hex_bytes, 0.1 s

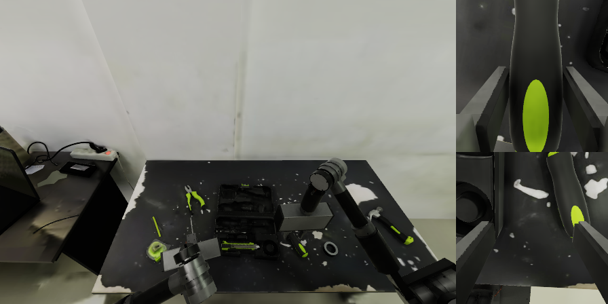R 229 676 296, -1 100 -3, 100 1 6, 46. L -101 685 240, -8 94 33, 97 0 26, 28. Base. Camera 774, 1 69 73, 100 -1 0

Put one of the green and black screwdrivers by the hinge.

7FE8CC81F7F38476116F989F89D83072F80DA40D46800800800
